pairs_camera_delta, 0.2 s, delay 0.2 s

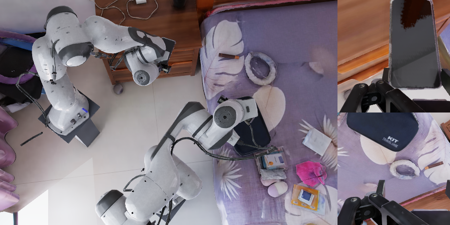R 271 -20 1543, 28 -10 95, -80 -57 17, 89. L -47 -247 1952, 19 -30 93, 94 32 -9, 78. Camera 2303, 0 -29 -96

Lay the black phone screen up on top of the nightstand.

L: position x=+23 y=-54 z=+23 rotation rx=-0.4 ry=+1.3 rz=+2.9 grip=-40
